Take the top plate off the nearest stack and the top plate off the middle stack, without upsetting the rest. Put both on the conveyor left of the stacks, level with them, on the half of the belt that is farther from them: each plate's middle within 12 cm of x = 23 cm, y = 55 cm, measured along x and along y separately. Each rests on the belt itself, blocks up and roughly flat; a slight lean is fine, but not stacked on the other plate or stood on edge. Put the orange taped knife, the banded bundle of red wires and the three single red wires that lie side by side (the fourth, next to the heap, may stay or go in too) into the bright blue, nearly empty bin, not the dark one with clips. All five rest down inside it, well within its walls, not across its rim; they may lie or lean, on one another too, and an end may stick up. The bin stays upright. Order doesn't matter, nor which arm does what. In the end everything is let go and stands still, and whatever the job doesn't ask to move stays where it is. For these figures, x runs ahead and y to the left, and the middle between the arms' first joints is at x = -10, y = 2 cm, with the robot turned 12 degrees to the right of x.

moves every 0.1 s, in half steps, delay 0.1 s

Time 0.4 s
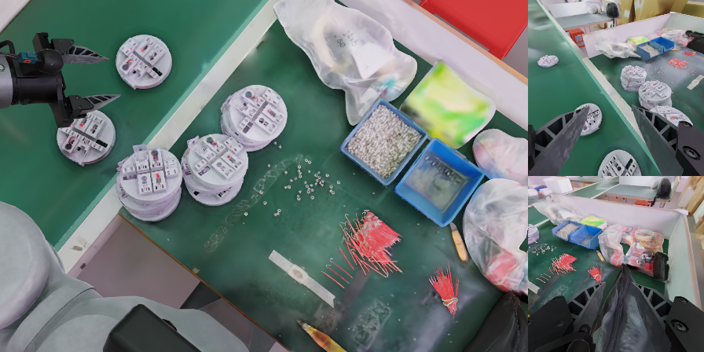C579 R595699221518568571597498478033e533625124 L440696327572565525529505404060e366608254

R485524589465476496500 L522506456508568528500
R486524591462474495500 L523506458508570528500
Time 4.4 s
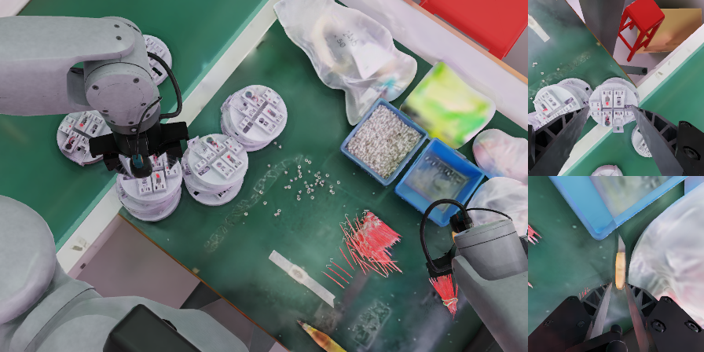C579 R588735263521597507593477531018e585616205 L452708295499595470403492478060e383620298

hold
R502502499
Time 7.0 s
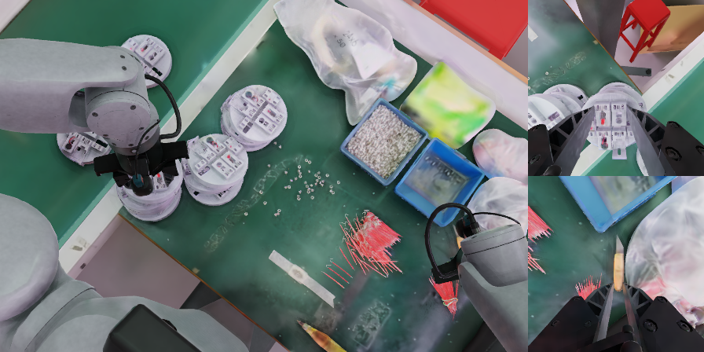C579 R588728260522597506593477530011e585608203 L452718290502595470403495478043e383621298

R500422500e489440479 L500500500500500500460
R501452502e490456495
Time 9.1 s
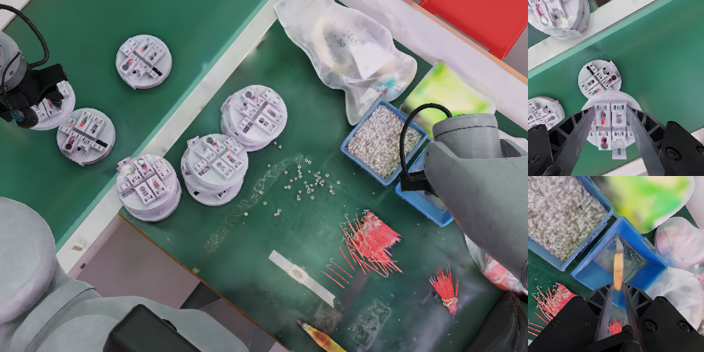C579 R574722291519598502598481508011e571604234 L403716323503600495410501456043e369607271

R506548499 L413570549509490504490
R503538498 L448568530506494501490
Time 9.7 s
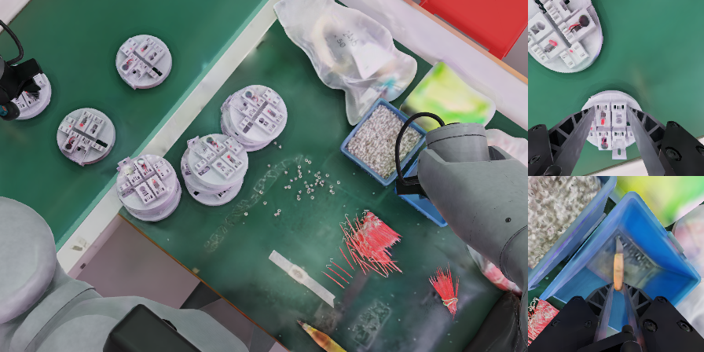C579 R575733291519598501598481509011e569611238 L388733332502600502413502450043e372611279

L499504498
hold
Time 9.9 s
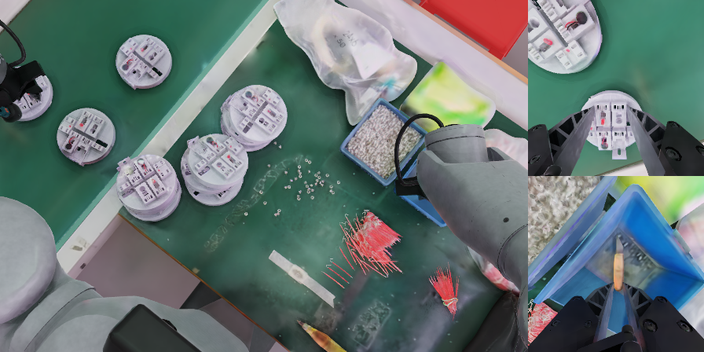C579 R575734291519598501598481509011e569611238 L388734332502600501413502450043e372612280

hold
R501500502500500500514 L500500500500500500517
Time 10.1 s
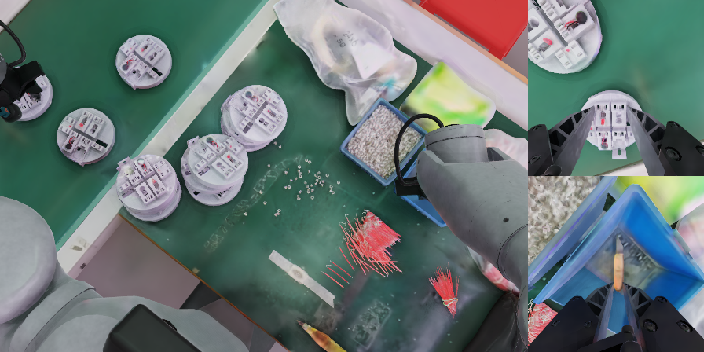C579 R575734291519598501598481509011e569611238 L388734332502600501413502450043e372612280

R501500502500500500511 L500500500500500500517
R500500500500500500507 L500500500500500500514
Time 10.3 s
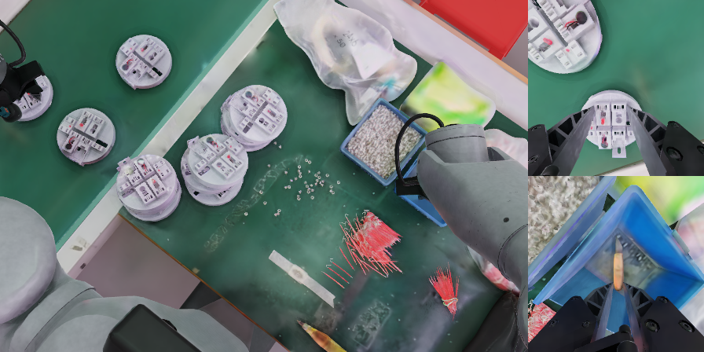C579 R576734291519598501598481508020e569611238 L388734332502600501413502450057e372612280

hold
hold
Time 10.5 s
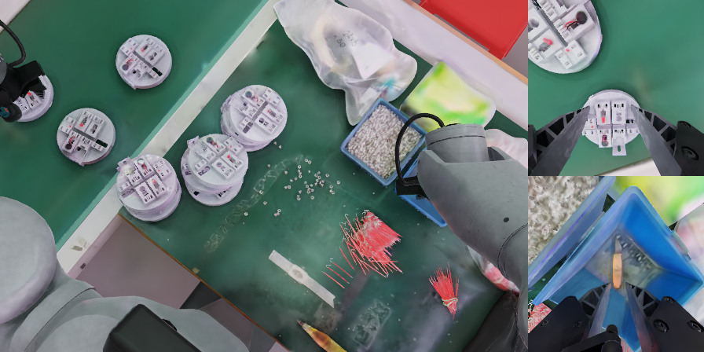C579 R576734291519598501598481508020e569611238 L388734332502600501413502450059e372612280

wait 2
R500482500 L500474500
R500462500 L500448500
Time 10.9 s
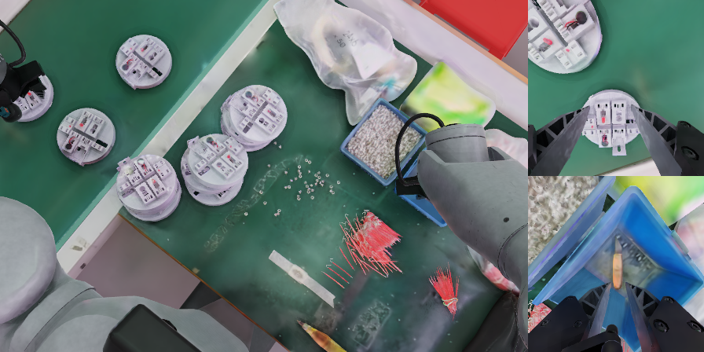C579 R575733291519598501598481509020e569611238 L387733331501600501413501450059e372611279

R501436502 L512414504500496500500
R501420502503498501500 L523390502497494502500
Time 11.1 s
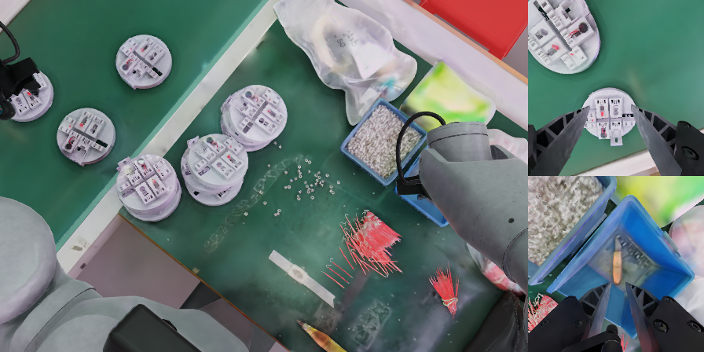C579 R575729290519598501598481509020e570608237 L387727331500600500414500450059e371610276

R489426493501492502500 L557396498497492502500
R477440481499486503500e495438480 L586414491498492504500
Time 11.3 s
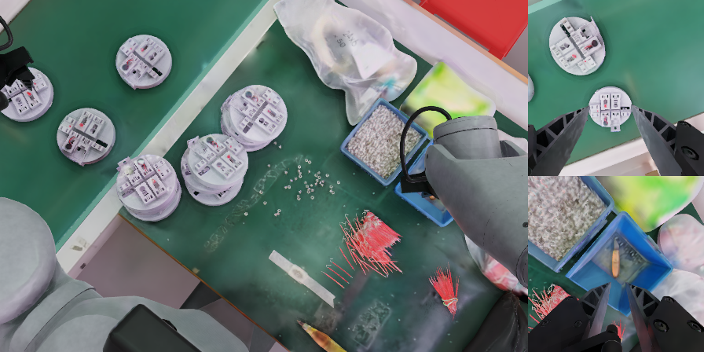C579 R575722290519598501598481510020e570602235 L390716330498600497415497447059e370607272

R455462465499478506500e493444481 L613444482493494504500
R445474452498474504500 L626464479491494505500
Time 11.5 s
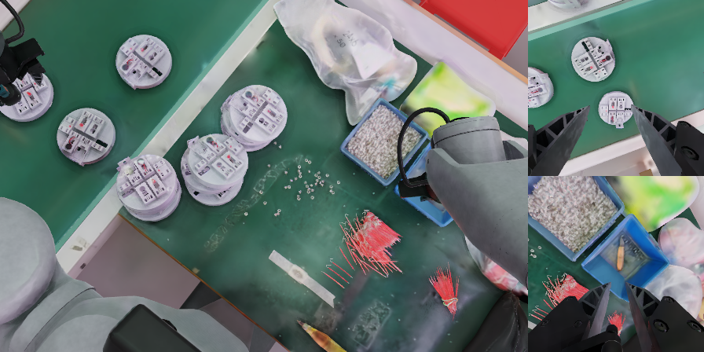C579 R571717287517599502597483517020e570597233 L399709328496600495418494443059e370607272

R431488441497470507500 L634482474490494504500
R431494441497466507500 L634490474490494504500
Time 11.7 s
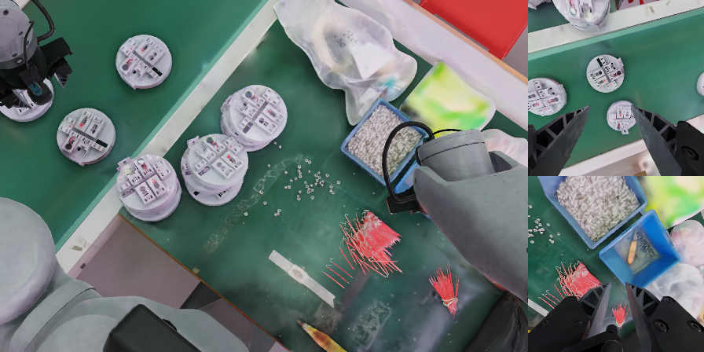C579 R564715282515599503595485527020e570592231 L411706325493599491420489440059e371609277

R430498440495466508500 L633494472489494505500
R431498441495464508500 L636494473489494505500
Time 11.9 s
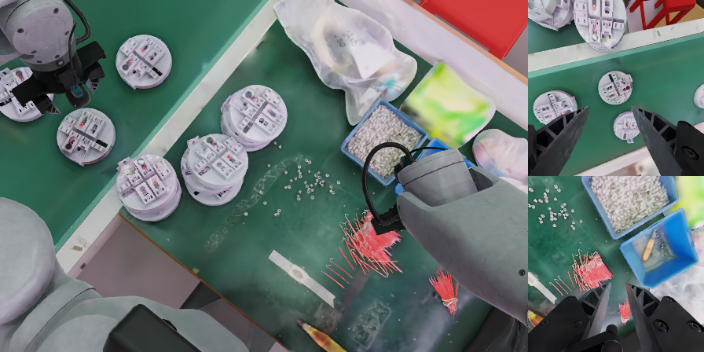C579 R557715276512599503591487539020e570590229 L424705322491599487423485438059e375613285

R431498441496464509500 L634494474489492505500
R431498441496464509500 L634494474489492505500
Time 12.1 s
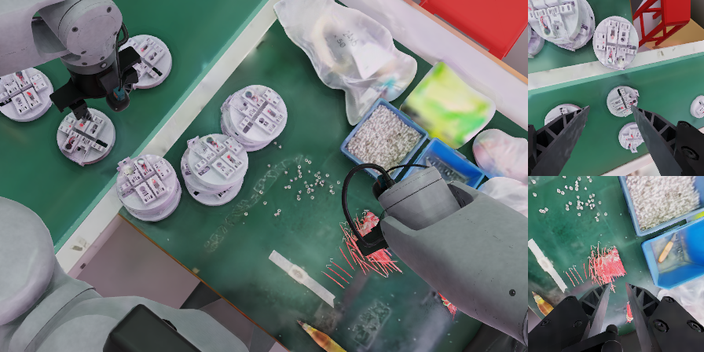C579 R550715270509600503585491552020e570589227 L437705319489598482426480435059e381618295

R431500441495466508500 L633494472489494505500
R430502440495468508500 L632496470490494504500
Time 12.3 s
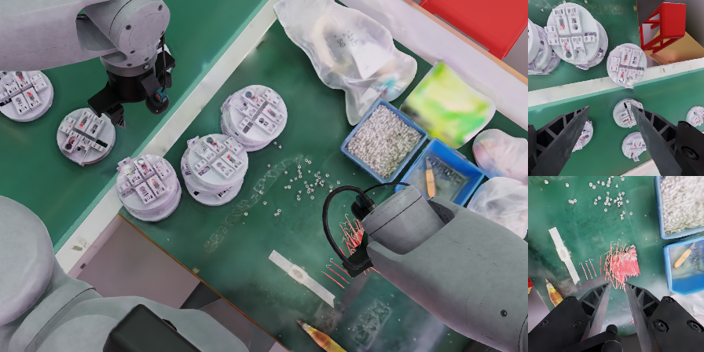C579 R543715264506600503578494562020e570588227 L450704316487597478430475434059e389623304

R436518446495470508500 L631502469491494505500
R443532453496474505500 L627506466491494505500
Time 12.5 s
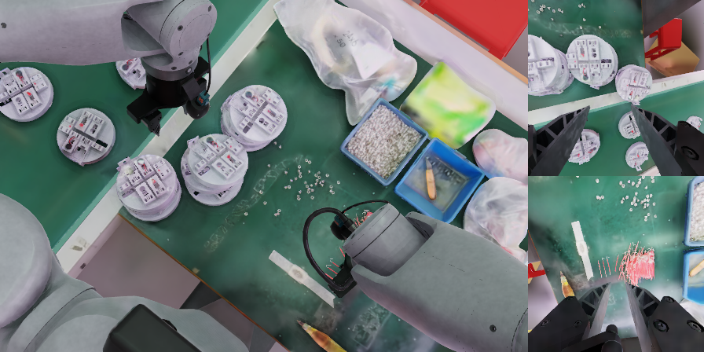C579 R536715259503600502570497571020e569588228 L463704313486595474432472432059e400626312

R461546468496480505500 L609520463495496503500
R475554478496484505500 L592532459495498503500
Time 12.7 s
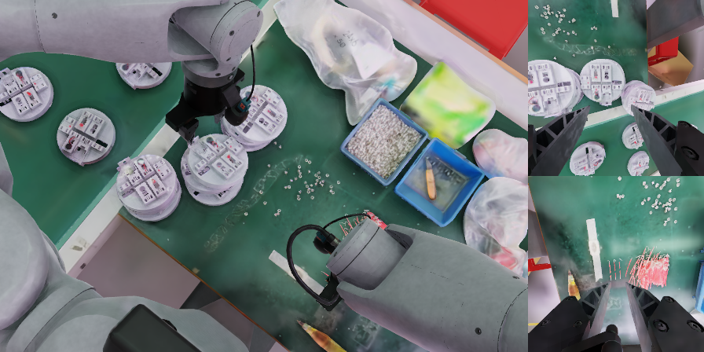C579 R531719255501600501564498577020e569590230 L476706309486595471435469431059e411628317

R491548489498494501500 L557536463e568498519
R497538495e506538513 L530532472e542488512
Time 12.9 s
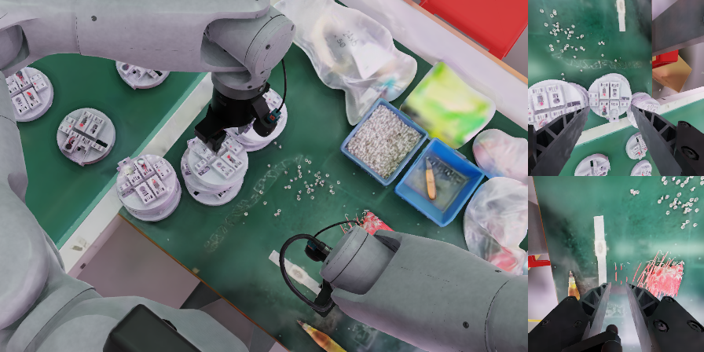C579 R530724253500600501560500580020e568594233 L484709305485594469436467431059e419630320

R499520498 L507516493
R499506498 L503502498
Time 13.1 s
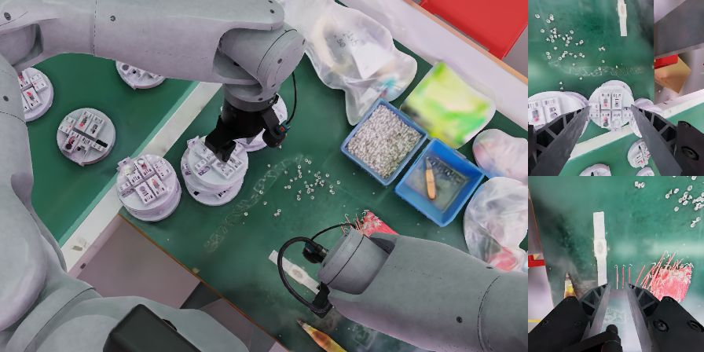C579 R529727253500600500560500580020e569597235 L486712303484594469435466431059e423629321

hold
hold
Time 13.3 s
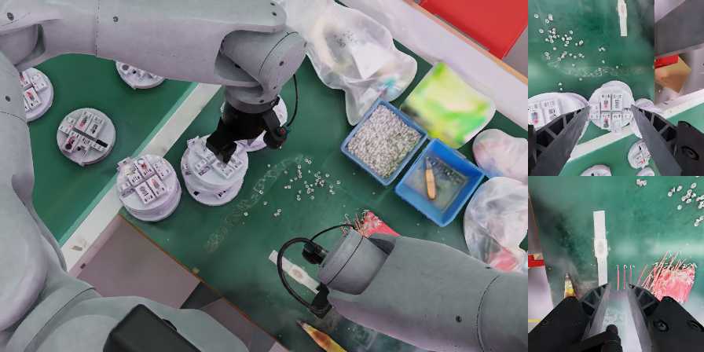C579 R529728253500600500560500580020e569598235 L486712303484594469435466431059e423629321

R504516502500498500531 L496520493502500499500
R504532502500498500531 L491542489505502497500
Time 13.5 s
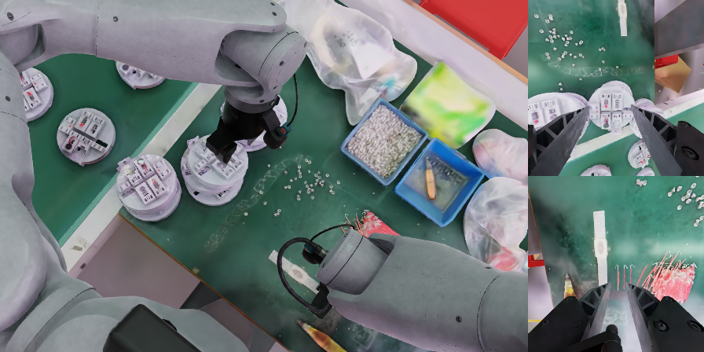C579 R529728253500600500560500580026e569599235 L486713303485594469435467431059e423629321

R502536499498498501519 L484548482
R501534497 L485546483502502499500e497504499
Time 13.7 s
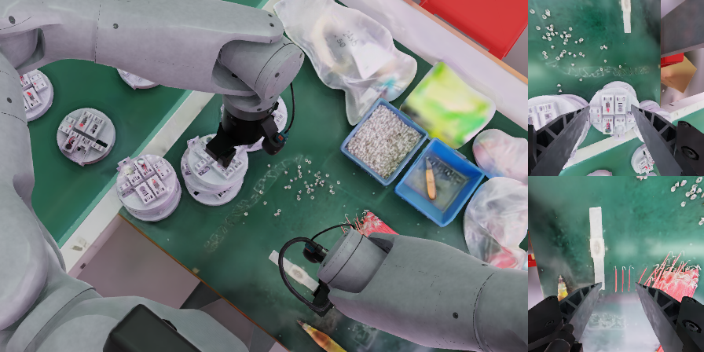C579 R530732253500600500559500580049e569601236 L486718302486595471434469431059e423631321

R502526499 L490534487e501498502
R499520498 L492522491
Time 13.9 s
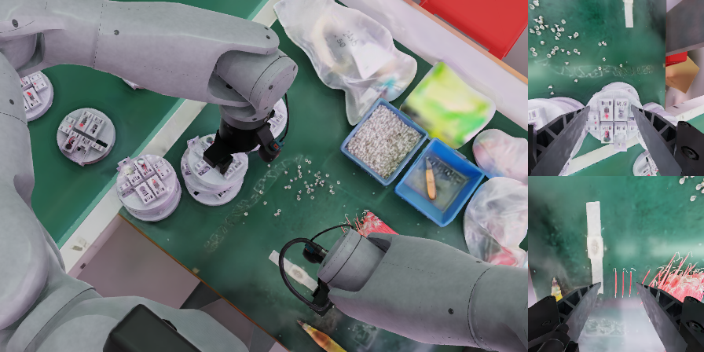C579 R530735253500600500559500581051e569604237 L484722301486595472434470431059e423631320

R500510500 L501508494
L500504496
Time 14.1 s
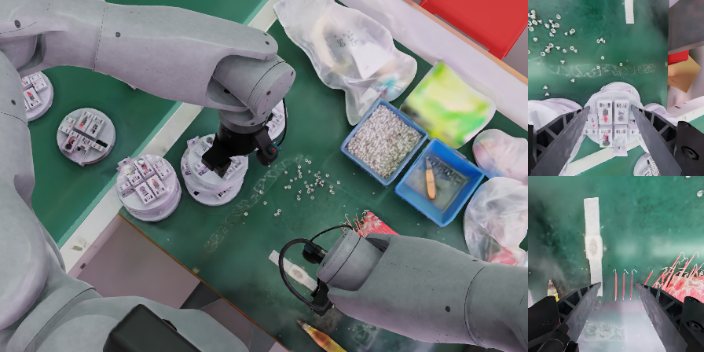C579 R530736253500600500559500581051e569605238 L484724300486595472434470431059e423631320

hold
hold
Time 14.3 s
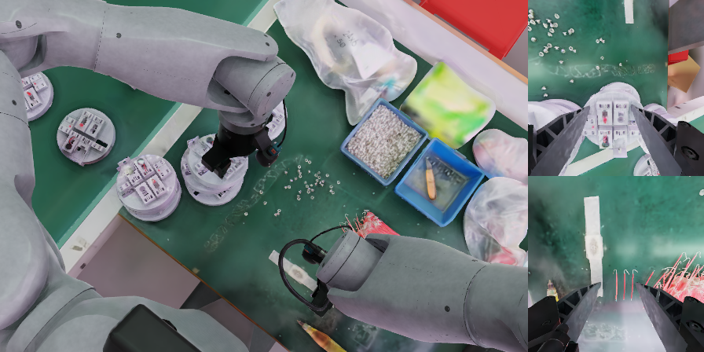C579 R530737253500600500559500581051e569605238 L484724300486595472434470431059e423632320

hold
R500502500
hold
hold
hold
hold
R500502500
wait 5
R500502500500500500460 L500500500500500500460
R500502500500500500460 L500500500500500500460
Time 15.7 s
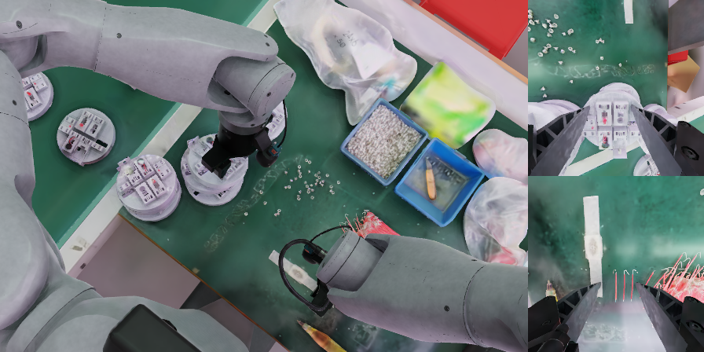C579 R530737253500600500559500581044e568605238 L484724300486595472434470431052e423632320

R498502497500500500462 L500500500500500500460
R499496498500500500480 L500500500500500500460
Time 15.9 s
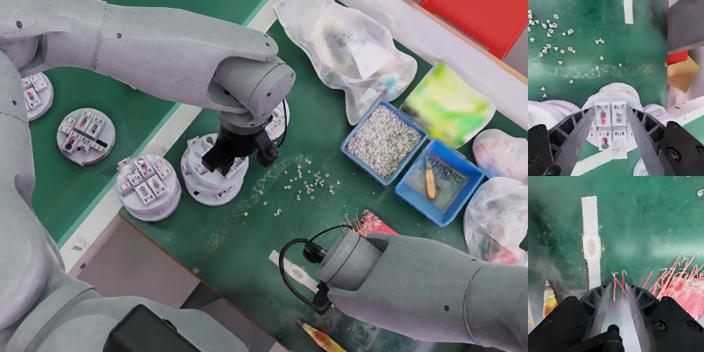C579 R530737253500600500559500581011e568605238 L484724300486595472434470431043e423632320

R499496498 L500500500500500500460
L500500500500500500460
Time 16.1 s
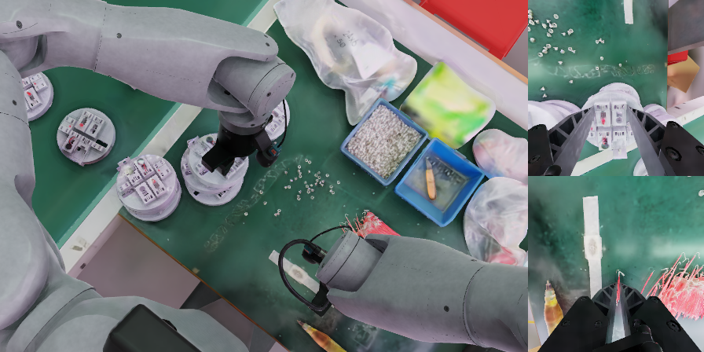C579 R530737253500600500559500581001e568605238 L484724300486595472434470431043e423632320

hold
hold
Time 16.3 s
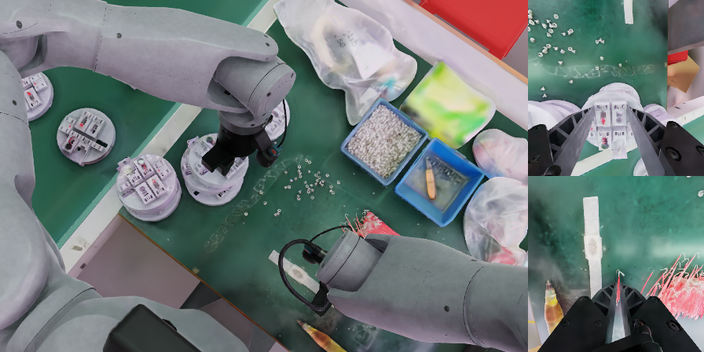C579 R530736253500600500559500581001e568605238 L484724300486595472434470431043e423632320

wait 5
R500478500 L500472500
R500458500 L500446500
R506434510 L492426514502500496490
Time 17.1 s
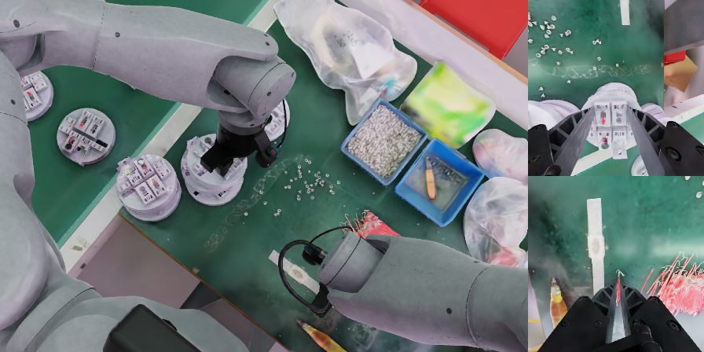C579 R530734253500600500559500581001e569603237 L483721299485595471434469432043e422630320

R515420517 L481418523504500495490
R536424539 L451442549507498496490e437444485
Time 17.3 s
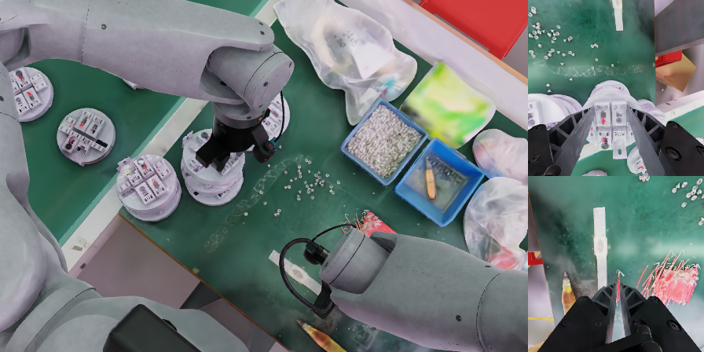C579 R530727253499600499559501581001e569597234 L482714300486595472434469432043e419626320

R551434553 L425470569510500494490e420450474
R572458571 L402496581511498495490
